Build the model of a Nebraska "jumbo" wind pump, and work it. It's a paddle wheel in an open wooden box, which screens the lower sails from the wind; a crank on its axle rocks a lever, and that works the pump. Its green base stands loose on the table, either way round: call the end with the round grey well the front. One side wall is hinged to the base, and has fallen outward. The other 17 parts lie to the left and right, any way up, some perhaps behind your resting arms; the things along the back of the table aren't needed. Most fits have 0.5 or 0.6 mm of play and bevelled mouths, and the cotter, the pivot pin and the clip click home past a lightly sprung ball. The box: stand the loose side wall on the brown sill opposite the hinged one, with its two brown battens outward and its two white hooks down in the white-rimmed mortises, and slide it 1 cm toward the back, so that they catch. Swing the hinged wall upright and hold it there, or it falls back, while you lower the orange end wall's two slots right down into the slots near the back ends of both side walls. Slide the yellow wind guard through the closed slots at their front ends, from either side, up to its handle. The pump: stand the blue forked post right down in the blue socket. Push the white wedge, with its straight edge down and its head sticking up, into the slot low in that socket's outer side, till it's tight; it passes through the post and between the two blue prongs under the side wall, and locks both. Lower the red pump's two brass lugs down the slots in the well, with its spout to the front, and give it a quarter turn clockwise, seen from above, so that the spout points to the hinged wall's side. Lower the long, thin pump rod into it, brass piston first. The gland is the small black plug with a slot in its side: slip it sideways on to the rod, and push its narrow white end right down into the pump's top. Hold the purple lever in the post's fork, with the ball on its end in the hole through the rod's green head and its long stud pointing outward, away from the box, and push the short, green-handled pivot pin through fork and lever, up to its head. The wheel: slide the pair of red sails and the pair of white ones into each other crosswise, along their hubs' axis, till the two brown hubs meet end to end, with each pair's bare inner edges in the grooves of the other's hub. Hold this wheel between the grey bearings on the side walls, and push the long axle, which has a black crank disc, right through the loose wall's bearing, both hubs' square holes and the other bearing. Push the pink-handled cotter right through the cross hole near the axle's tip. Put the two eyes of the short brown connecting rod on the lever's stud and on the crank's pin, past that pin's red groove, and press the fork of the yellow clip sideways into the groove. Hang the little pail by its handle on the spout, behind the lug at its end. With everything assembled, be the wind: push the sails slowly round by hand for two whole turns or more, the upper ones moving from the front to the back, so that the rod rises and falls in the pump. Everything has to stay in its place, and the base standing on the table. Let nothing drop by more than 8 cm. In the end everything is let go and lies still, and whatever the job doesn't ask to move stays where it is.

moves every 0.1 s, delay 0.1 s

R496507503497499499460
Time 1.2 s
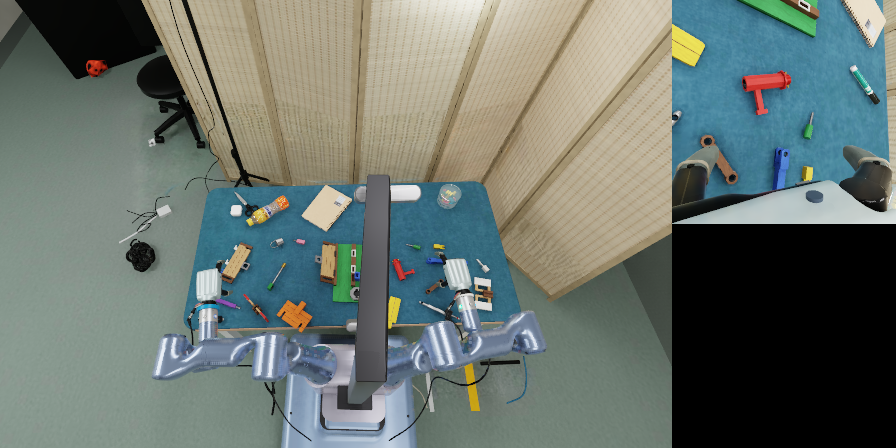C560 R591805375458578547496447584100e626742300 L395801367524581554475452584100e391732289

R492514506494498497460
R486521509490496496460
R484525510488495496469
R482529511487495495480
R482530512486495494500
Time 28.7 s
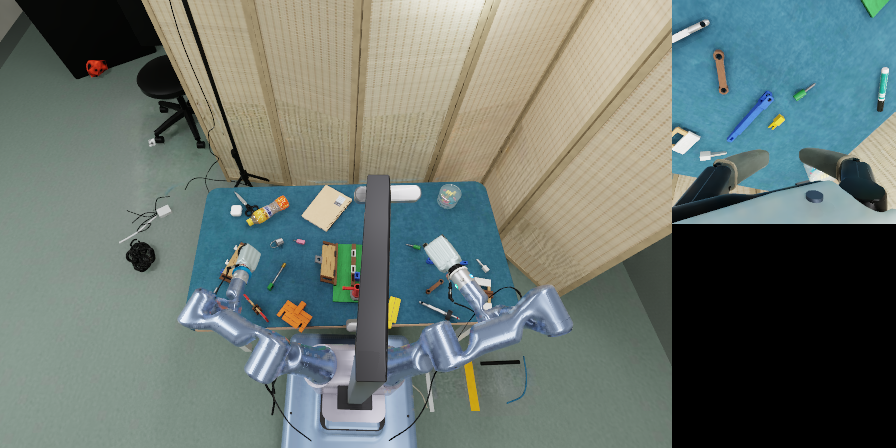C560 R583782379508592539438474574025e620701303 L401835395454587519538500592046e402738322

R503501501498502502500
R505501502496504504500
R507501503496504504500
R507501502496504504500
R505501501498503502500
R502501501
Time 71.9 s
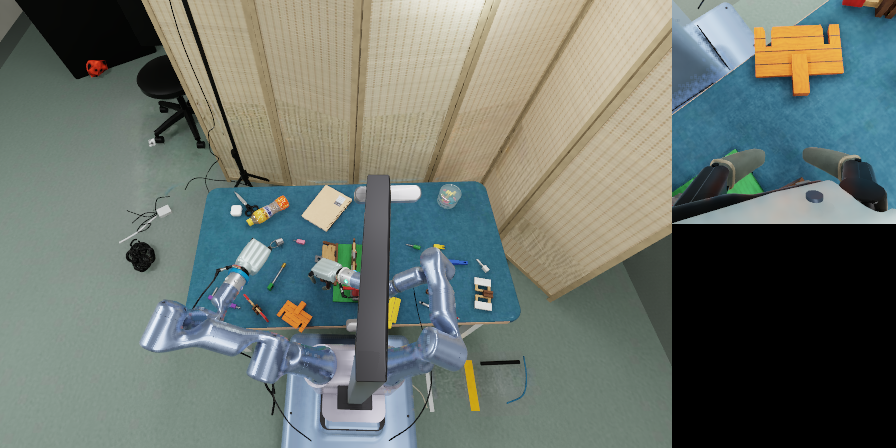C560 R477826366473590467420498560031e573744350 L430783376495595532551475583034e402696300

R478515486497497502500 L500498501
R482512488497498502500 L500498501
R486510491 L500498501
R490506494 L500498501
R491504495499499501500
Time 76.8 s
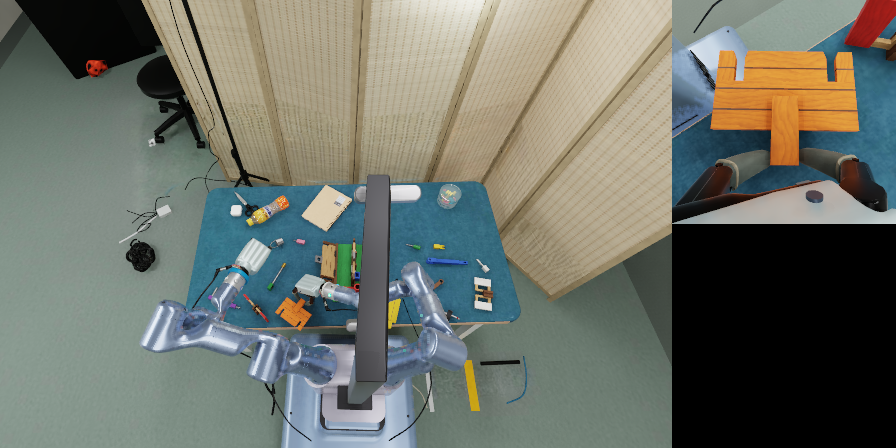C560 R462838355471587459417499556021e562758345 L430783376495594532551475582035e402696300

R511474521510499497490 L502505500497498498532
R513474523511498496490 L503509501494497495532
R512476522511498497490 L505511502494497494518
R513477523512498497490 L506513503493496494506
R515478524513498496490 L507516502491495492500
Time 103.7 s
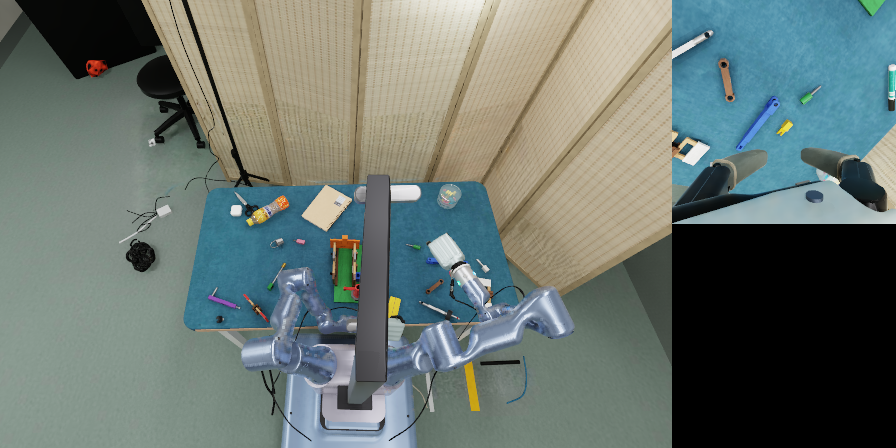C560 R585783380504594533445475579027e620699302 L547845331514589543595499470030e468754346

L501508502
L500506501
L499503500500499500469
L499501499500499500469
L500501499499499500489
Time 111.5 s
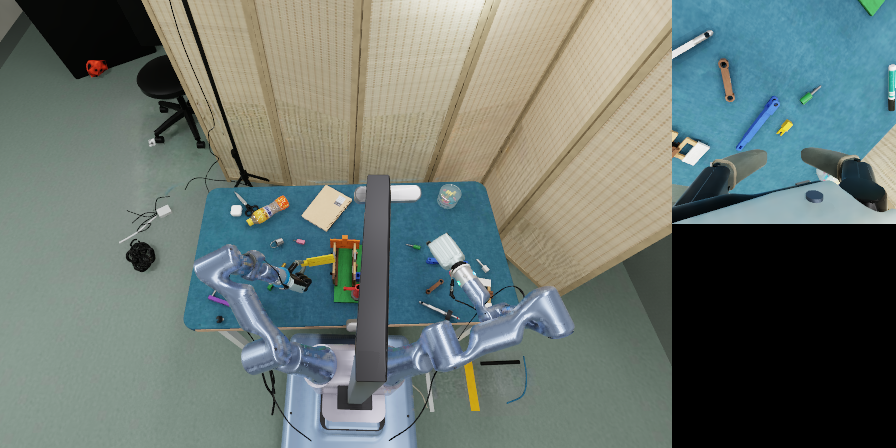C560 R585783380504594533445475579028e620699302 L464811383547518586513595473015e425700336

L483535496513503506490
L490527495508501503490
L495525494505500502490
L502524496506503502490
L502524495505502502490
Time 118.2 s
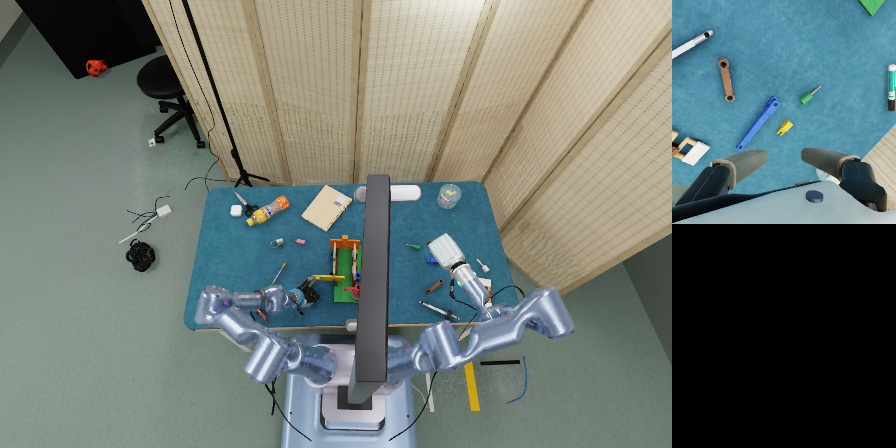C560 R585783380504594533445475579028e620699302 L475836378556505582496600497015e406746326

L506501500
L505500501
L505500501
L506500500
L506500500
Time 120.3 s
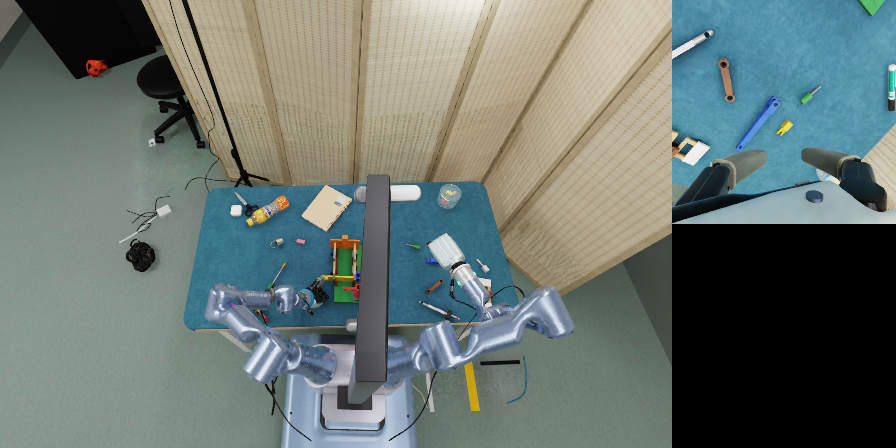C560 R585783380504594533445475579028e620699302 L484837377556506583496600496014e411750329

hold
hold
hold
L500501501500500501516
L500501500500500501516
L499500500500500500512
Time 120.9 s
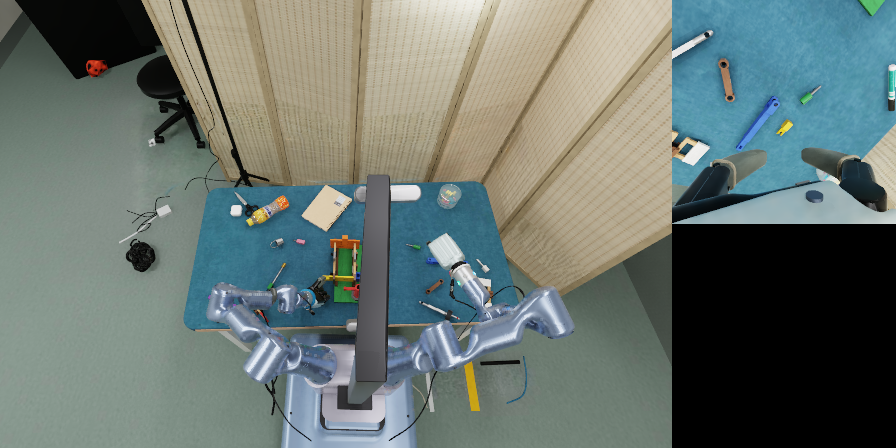C560 R585783380504594533445475579028e620699302 L484836378556506583496600496017e412751330

L498501499
L499501499
L498502499
L494501494
L491501489
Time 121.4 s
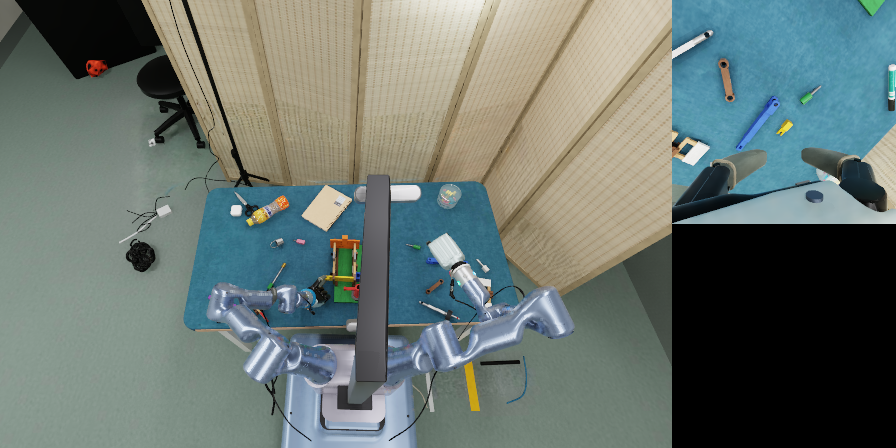C560 R585783380504594533445475579028e620699302 L484836378556505583496600496020e412751330

L492501491
L492502492
L492502492
L491502491
L491502492
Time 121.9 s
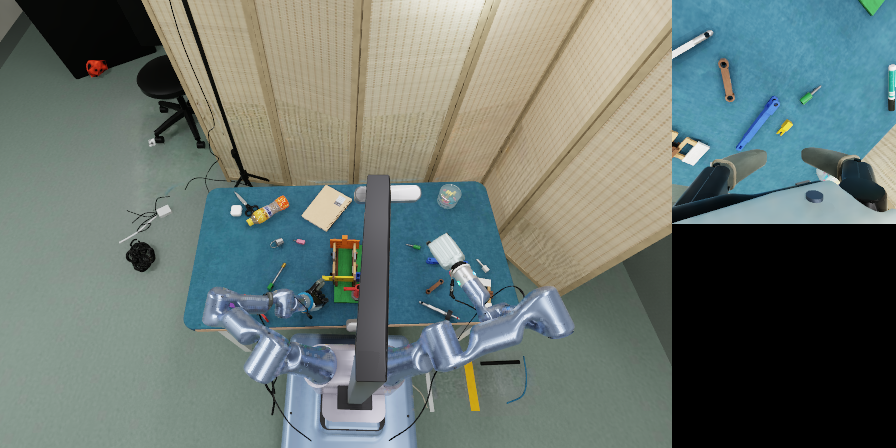C560 R585783380504594533445475579028e620699302 L482836374556505583496600497021e409751326

L492502493
L492502492
L493502493
L494502495
L496502498e497503493
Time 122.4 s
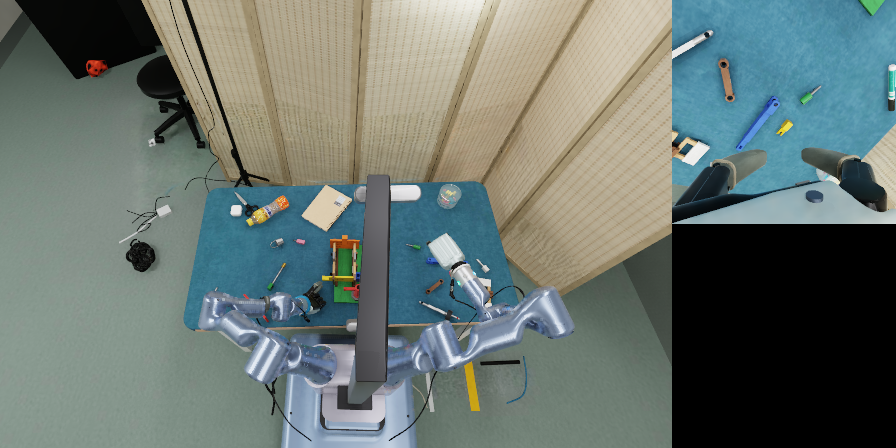C560 R585783380504594533445475579028e620699302 L480836371556505583496600496021e407751323

L497502498e497503494
L497503498
L498503498
L498502498
L497502498
L497502499
L498502499
L498502499
L498502499
L498502499
L498502499
L498502499
L499501499
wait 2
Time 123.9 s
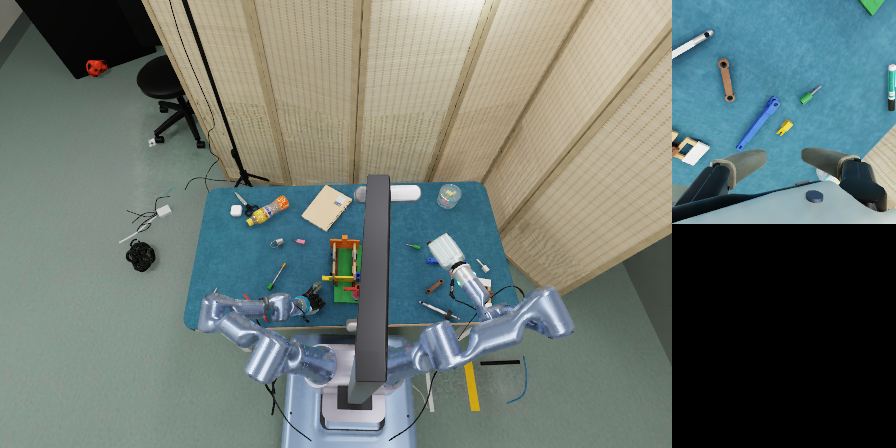C560 R585783380504594533445475579028e620699302 L479836371556505583496600496021e406751323

L499489504498502500476
L499478509497503500476
L499488521496505500494
L499505524495505500500
L497508520496503501500
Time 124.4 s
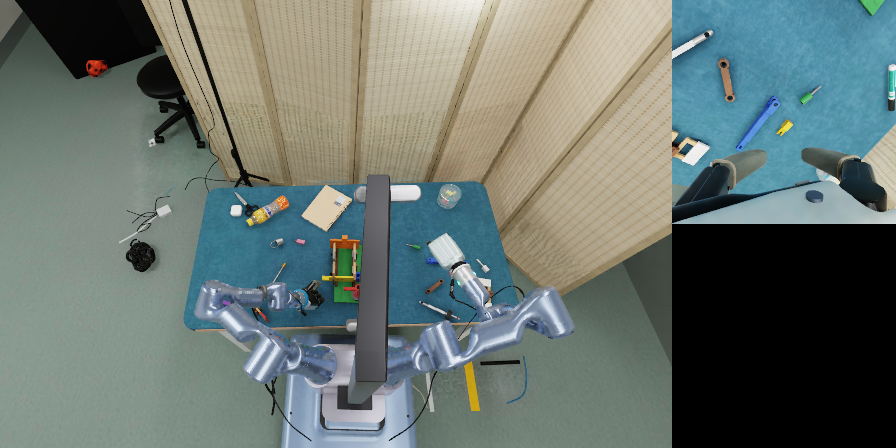C560 R585783380504594533445475579029e620699302 L479833375560510579496599490000e408741329

L500507511
L501509506499501500500
L503508503
L508503500
L509500499
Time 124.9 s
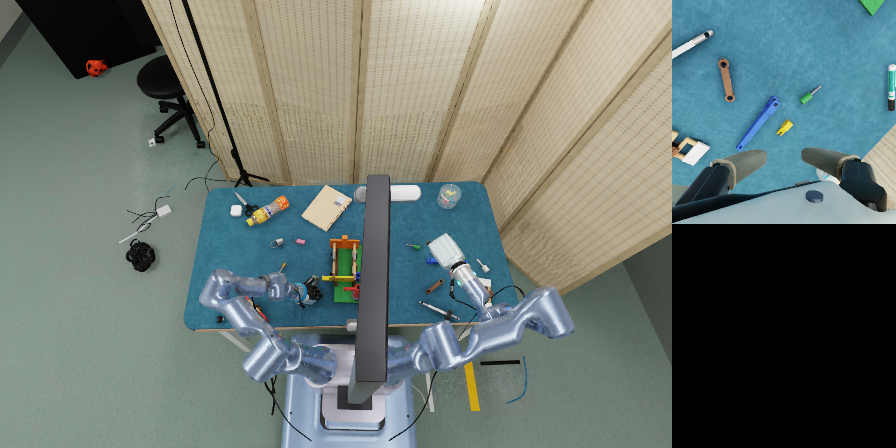C560 R585783380504594533445475579029e620699302 L479837379561513578495599487000e413737336

L508500499
L508500499
L509500499
L509499499
L509499498
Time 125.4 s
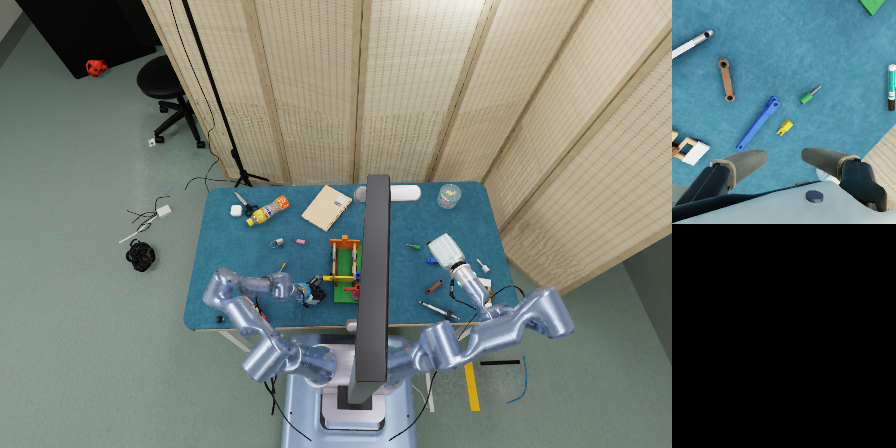C560 R585783380504594533445475579029e620699302 L482837379561513578495599487000e414739337

L509500498
L509500498
L507500499
L504499499
L502499500
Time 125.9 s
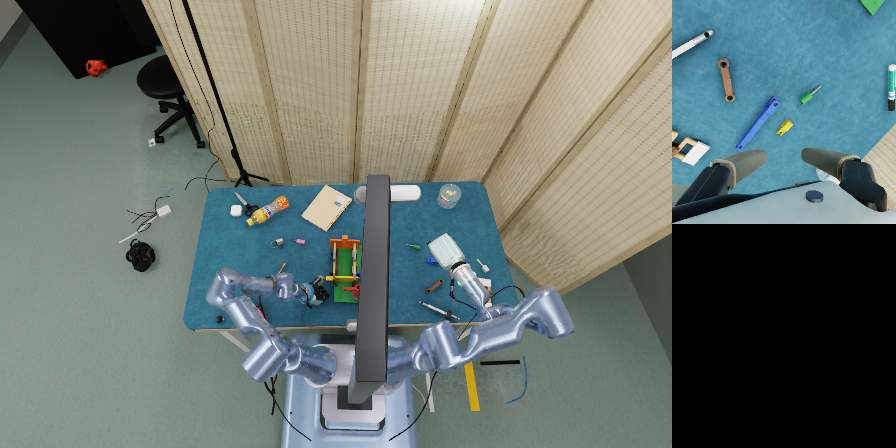C560 R585783380504594533445475579029e620699302 L485837379561514578495599487000e416740337

L502499500
L502499500
L502499499
L502500499
L502500499
hold
L502499500
L502499500
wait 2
L499499500
L496500500
L493500500
L493500500
L494501501
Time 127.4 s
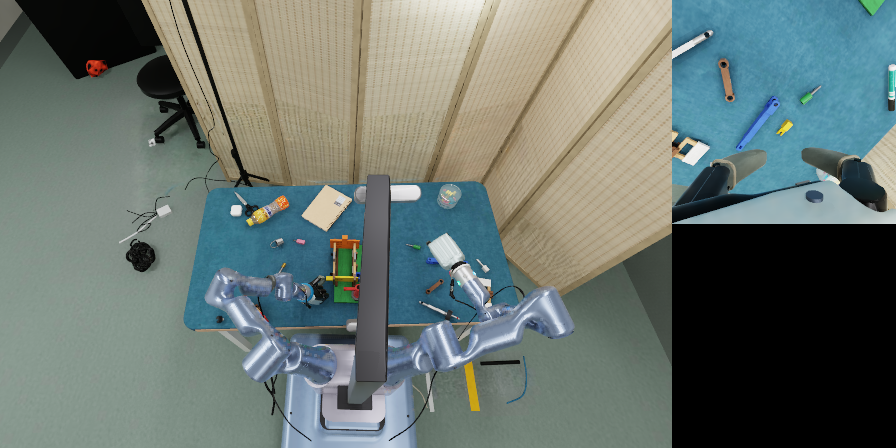C560 R585783380504594533445475579029e620699302 L484836379562513577495599487000e415739337

L496502500
L496502500
L496501500
L496501500
L496501500
L496502500
L496502500
L497501500
L498501500
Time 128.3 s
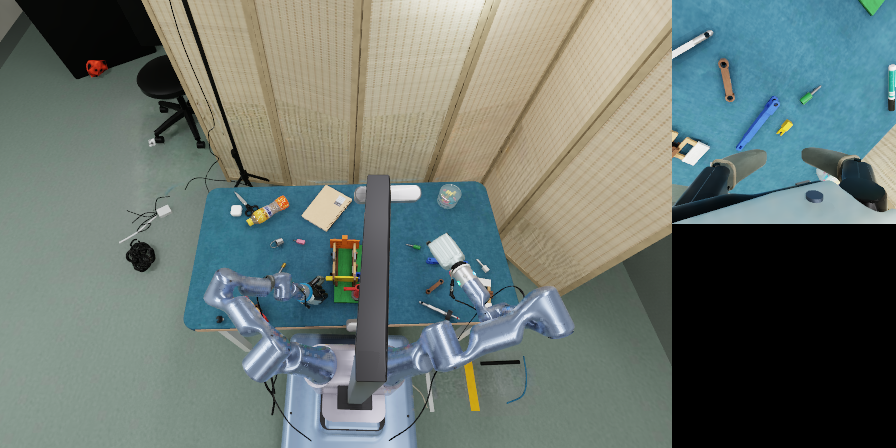C560 R585783380504594533445475579029e620699302 L483836379562513577495599487000e415739337

L498501500
L498501500
L498501500
L498501500
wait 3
L504498492499504499540
L509495483498508497540
L515491475496511495540
L517489472496513495536
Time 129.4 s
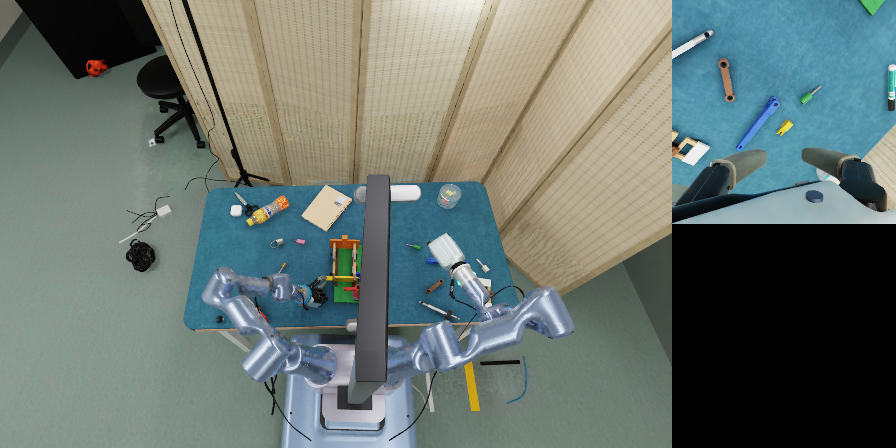C560 R585783380504594533445475579029e620699302 L485836374568513572496599485035e415736337

L512491481497509497527
L512491481497509496513
L515489475497513495505
L512490480497510495500
L512489481497510494500
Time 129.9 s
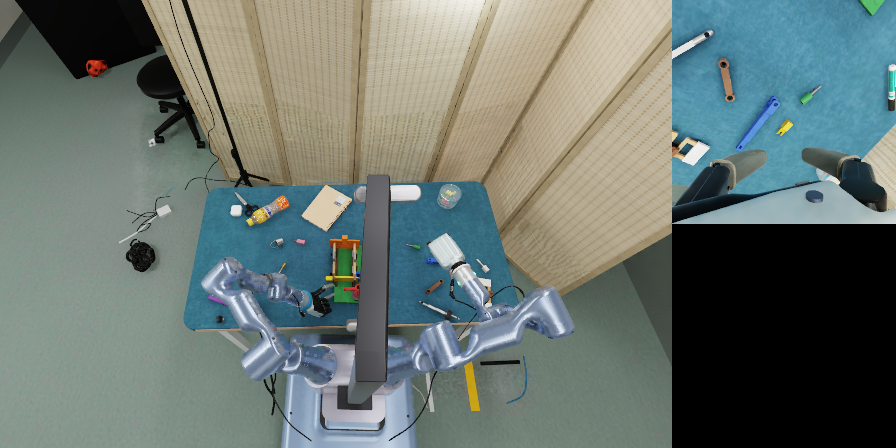C560 R585783380504594533445475579029e620699302 L492831362581511557501598479062e420727342

L514487476497514493500
L512484477497516491500
L509483481498516490500
L502486496504511489500
L497489509508506488500
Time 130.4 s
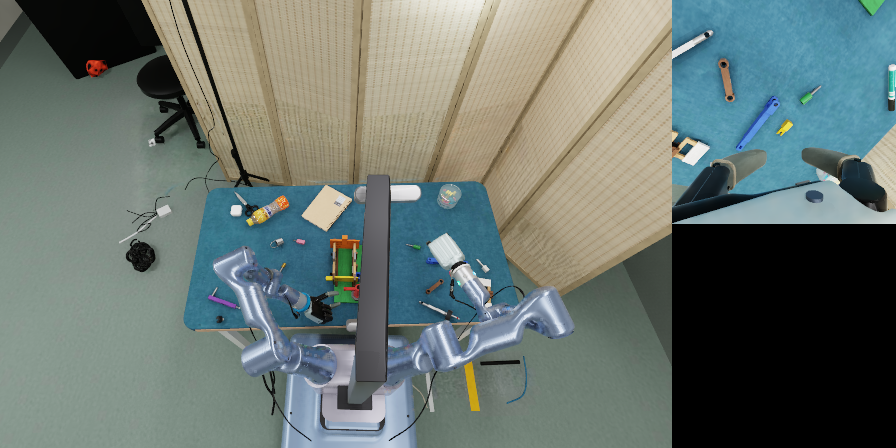C560 R585783380504594533445475579029e620699302 L497825352593500536509596475062e429721346

L496497518511497492500
L501502519513491495500
L506506516512487497500
L507510513512485498500
L510511509511484499500
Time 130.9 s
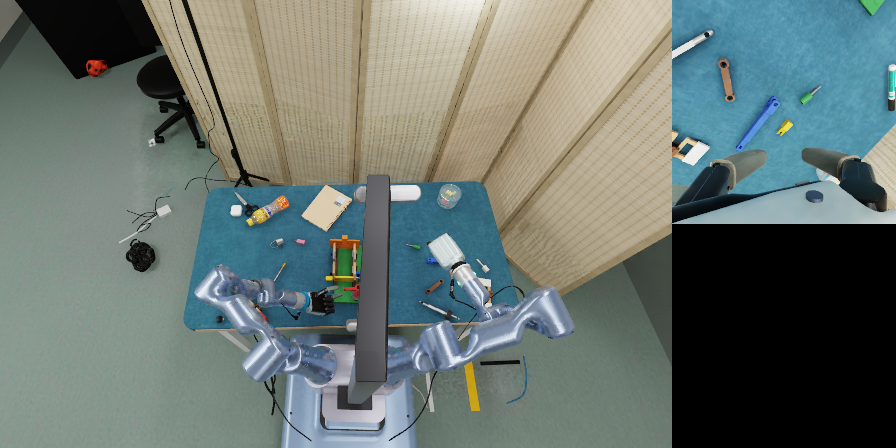C560 R585783380504594533445475579029e620699302 L499824360591482538519598500062e413736333

L511511507510484499500
L513509506510485499500e511576424
L516508503511487499500
L516505502509490499500
L513504502507492499500
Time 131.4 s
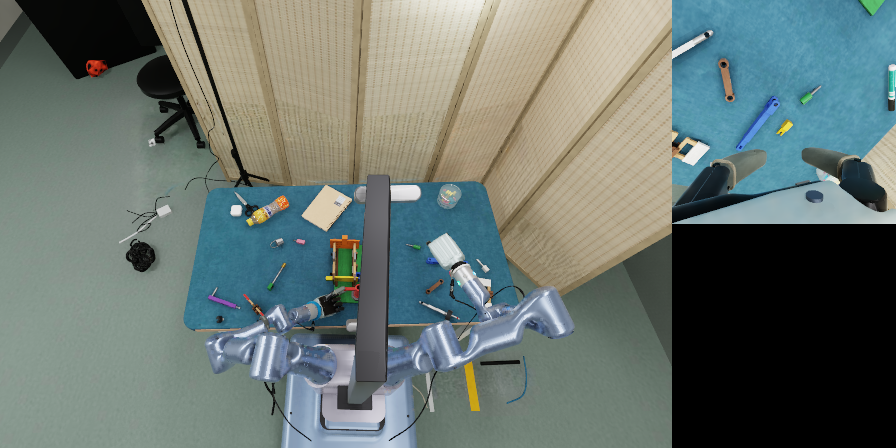C560 R585783380504594533445475579029e620699302 L505829363581473553516596525062e409772297

L512500506504496500500
L512498507
L511495507e512509499
L509496505e511508498
L507497505
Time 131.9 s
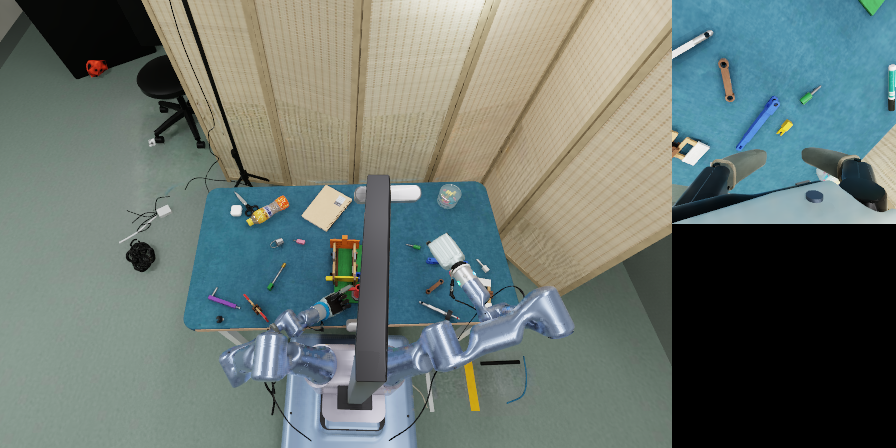C560 R585783380504594533445475579029e620699302 L510828366578471555514594530062e418781289

L507498504
L506498503
L503499502
hold
L501500503
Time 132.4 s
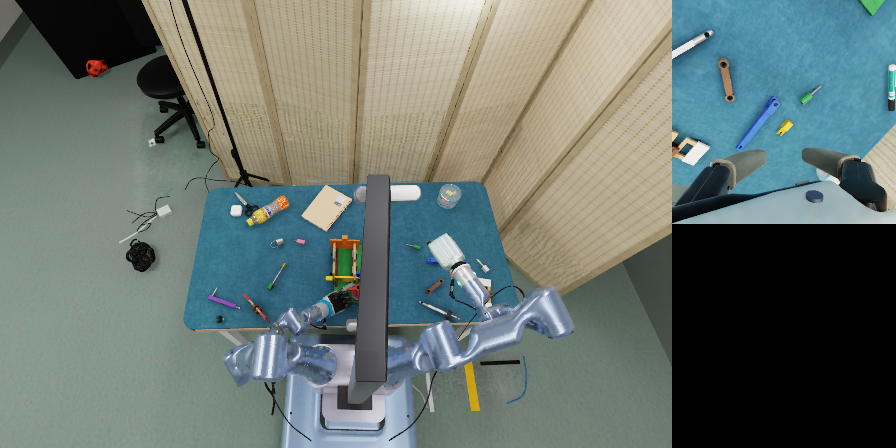C560 R585783380504594533445475579029e620699302 L512828367578470555514594530062e420782290

L501500505
L501500505
L501500504
L500500503
L500500502
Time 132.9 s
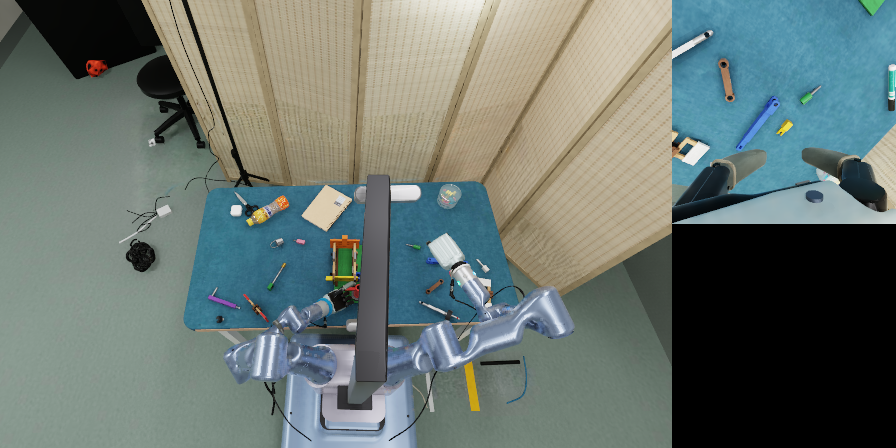C560 R585783380504594533445475579029e620699302 L512828368578470555515594530062e420782292

L499500502
L499500502
L499500502
L499500502
L499500502
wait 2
L499500498
L499500495
L500500492
L501500492
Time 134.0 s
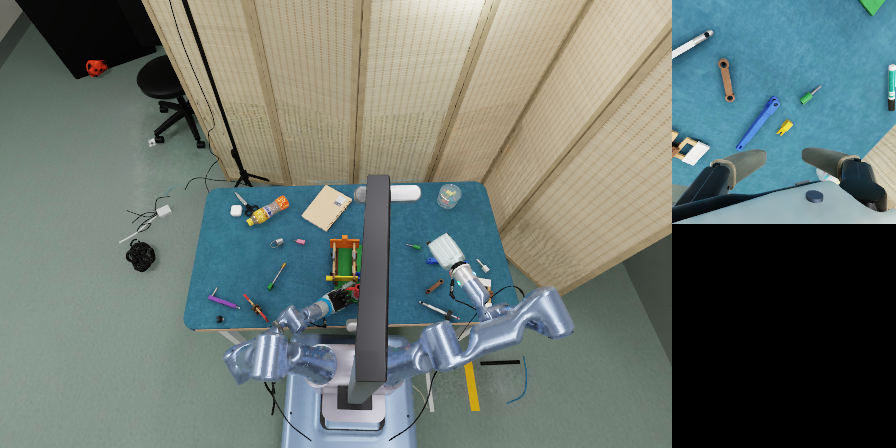C560 R585783380504594533445475579029e620699302 L511828368578471556514594530062e420782291

L502500494
L503499496
L503499497
L503499497
L503499497
L503499497
L503499497
L503499497
L503499497
L502500497
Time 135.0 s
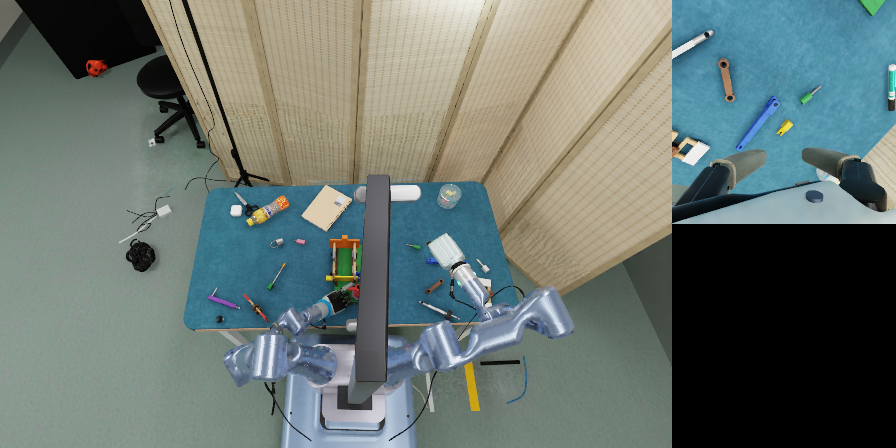C560 R585783380504594533445475579029e620699302 L511828367578471556514594530063e420782290

L501500498
hold
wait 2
L491500497
L482500494
L476502493
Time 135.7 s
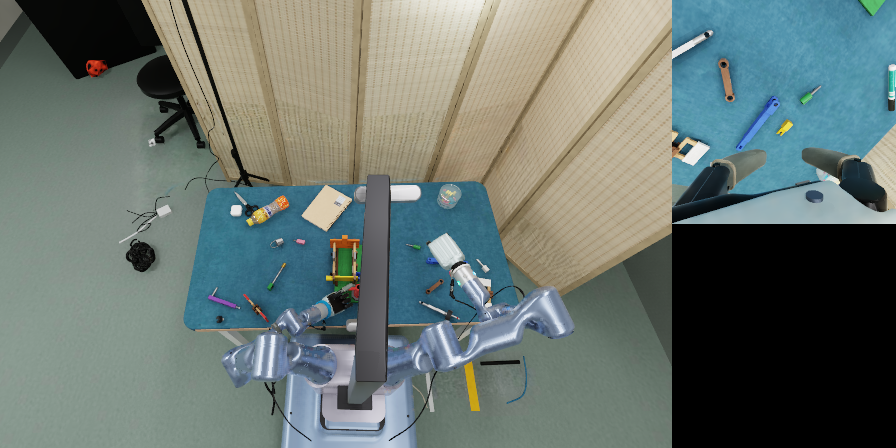C560 R585783380504594533445475579029e620699302 L510827366578470555515594530063e419781289

L478501493
L482501494
L486500496
L489500497
L491500497e496496493
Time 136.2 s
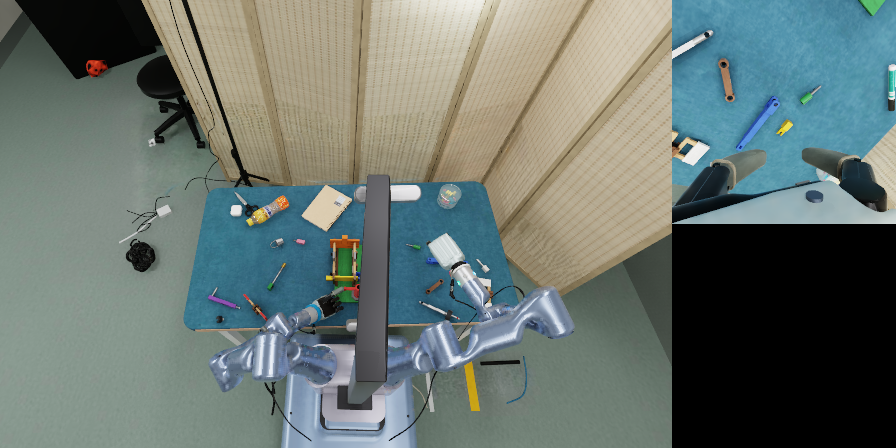C560 R585783380504594533445475579029e620699302 L501828363578470555515594530063e412776286

L492500497e497497492
L491500499
L492499499
L492500499
L496500499
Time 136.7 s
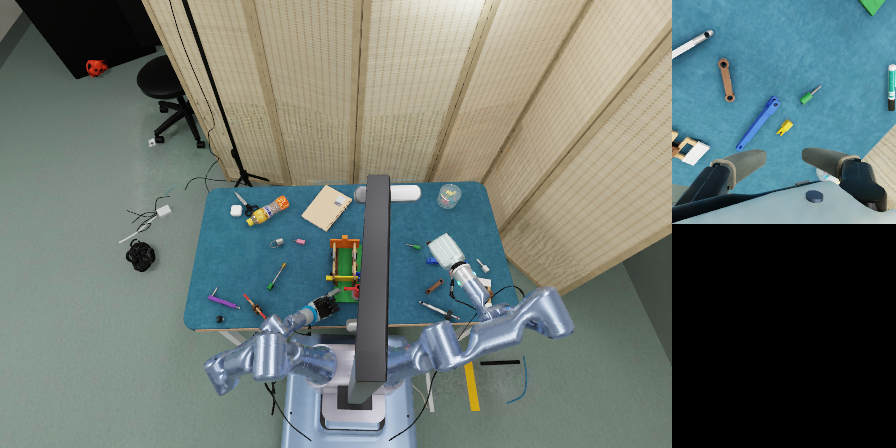C560 R585783380504594533445475579029e620699302 L498827361578470555515594530063e410774284

hold
hold
hold
L495501499499502504475
L491501499498505507475
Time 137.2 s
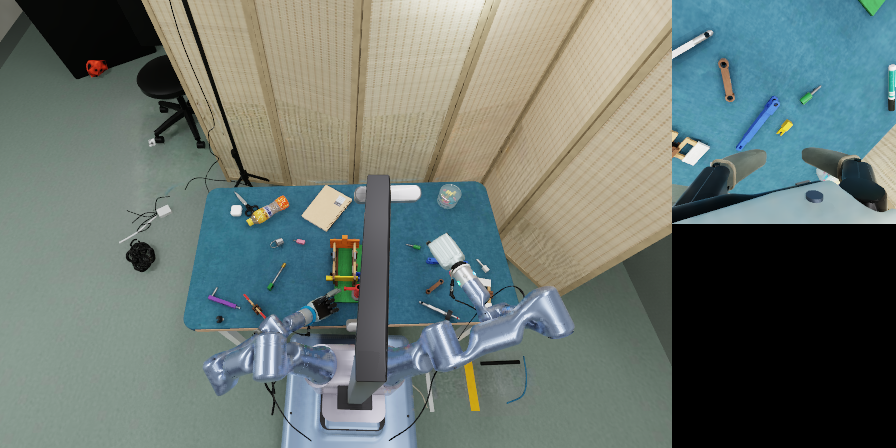C560 R585783380504594533445475579029e620699302 L497828361578471555514595529060e409772285

L485501500497508511487
L482501500497510514500
L479501501497511516500
L479501501497511517500
L479500501497511517500
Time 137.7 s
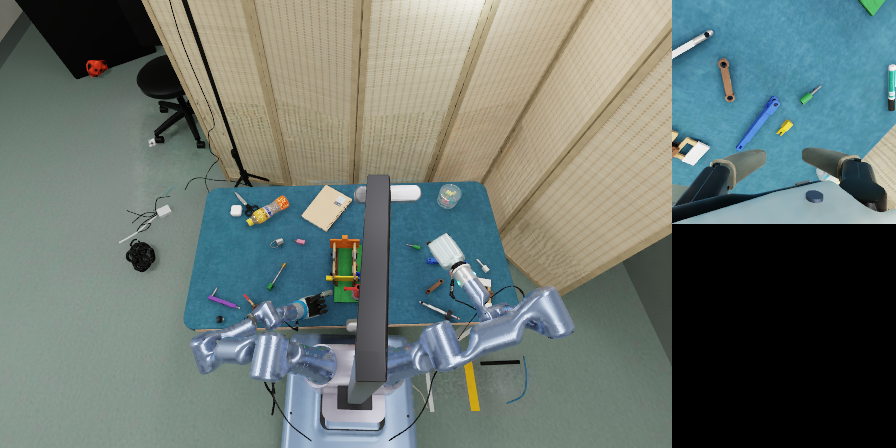C560 R585783380504594533445475579029e620699302 L489829360589492544498598522042e401760299

L479500500496512517500e497456546
L479500501496512517500e502454545
L478500502497512517500
L479500501497512517500
L478500502497511517500
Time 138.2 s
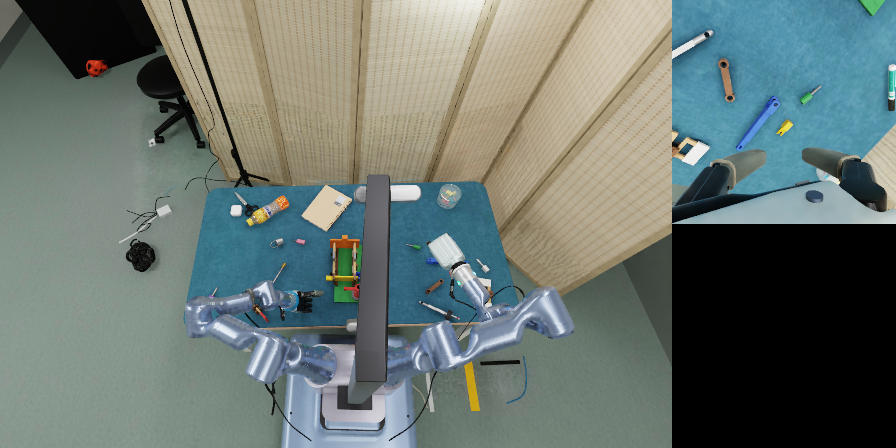C560 R585783380504594533445475579029e620699302 L478829358594524522472595517042e401740320

L479500503497511517500
L479500503497511517500
L479500502496511517500
L479500502496510517500e523477524
L480500502497510516500
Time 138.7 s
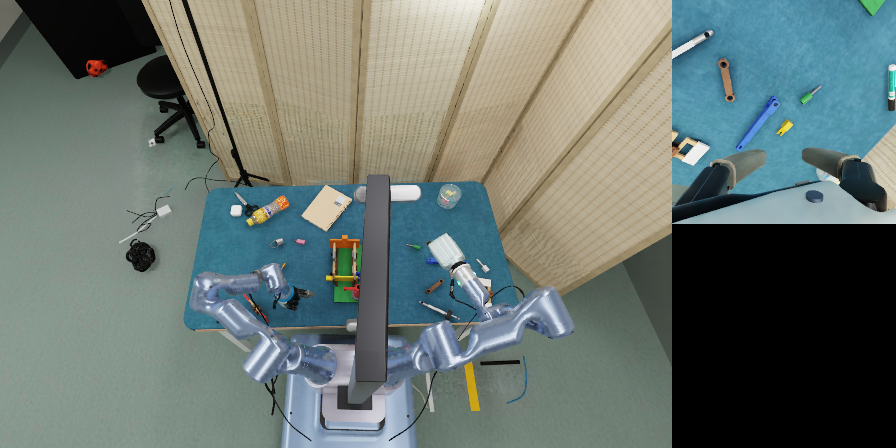C560 R585783380504594533445475579029e620699302 L469830357587549503451586517042e408728331

L480500502497511516500
L480500502497511516500
L481501502496511517500
L482501501496511516500
L482501500496511516500
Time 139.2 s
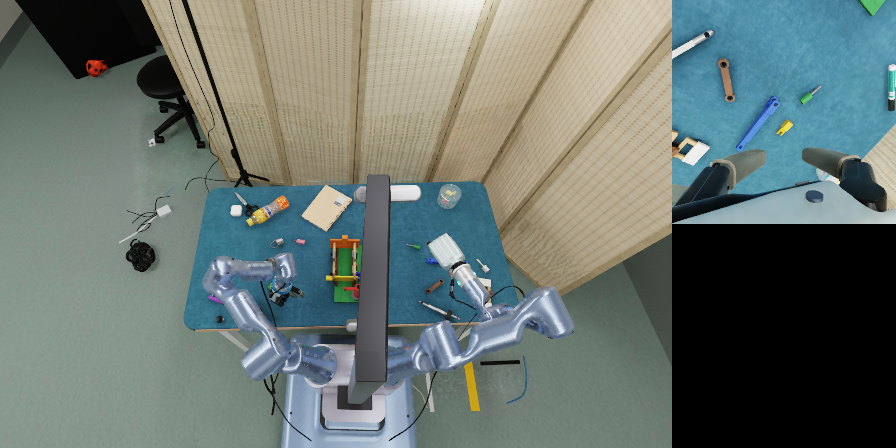C560 R585783380504594533445475579029e620699302 L458830357568571483433570523042e419723340

L481501500496511516500
L482501500496511516500
L482501500497511516500e531501513
L482501499497511516500e531502512
L482501500496512516500
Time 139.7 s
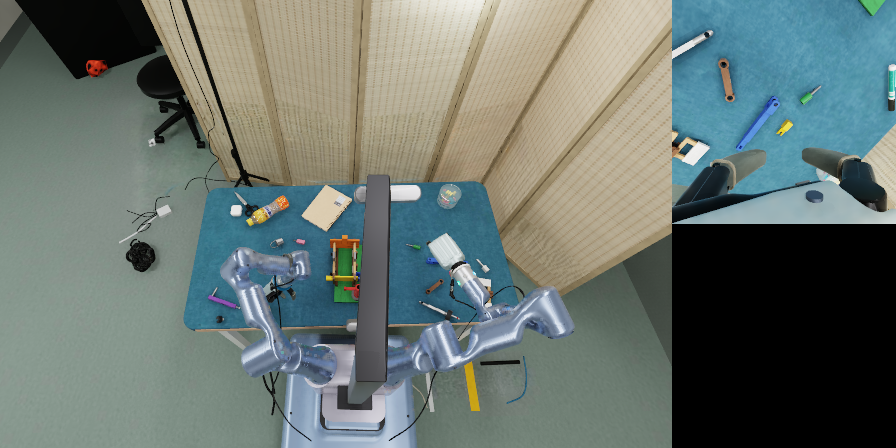C560 R585783380504594533445475579029e620699302 L447831356538585465420550533042e433724348

L482501500496512516500
L483502500496511517500
L483502500496511517500
L483502500496512516500
L481501500496512516500
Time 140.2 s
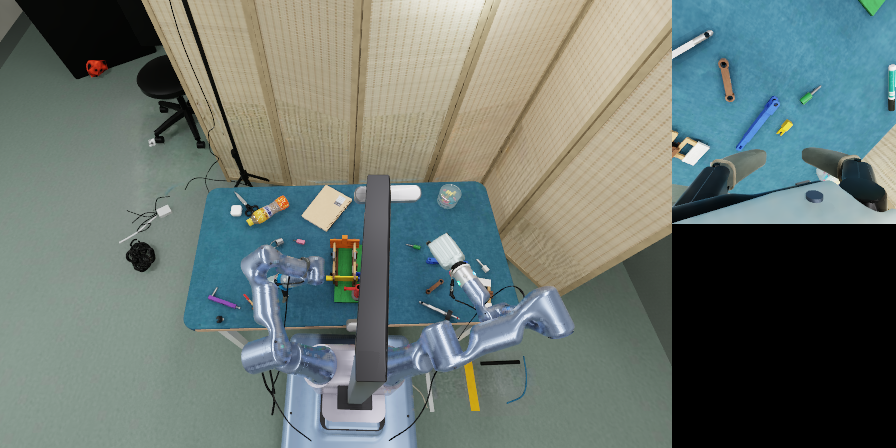C560 R585783380504594533445475579029e620699302 L437832355505588452416530546042e446730351

L481502500497512516500
L482502500497512516500
L483502499496511516500
L485502499496510514500
L490501500498507510500
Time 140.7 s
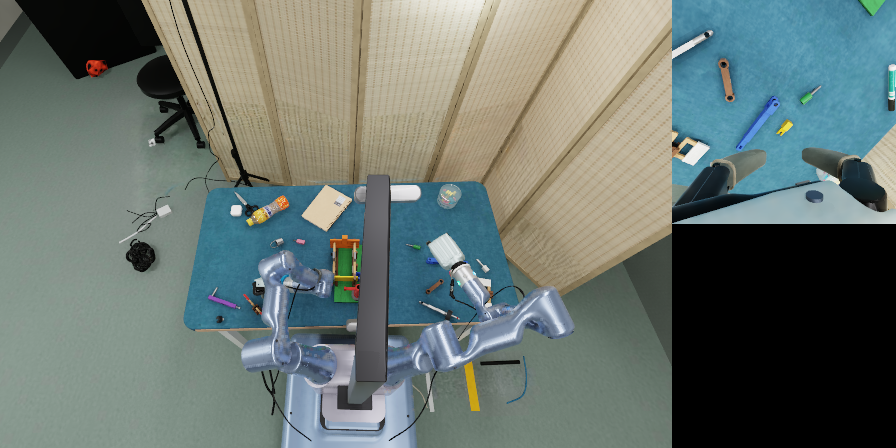C560 R585783380504594533445475579029e620699302 L427833354472581448421512560042e457739351

L492501500499506508500
L492500501499506507500
L493501500498505507500
L494500501498505506500e513508496
L497501501500503503500e510504498
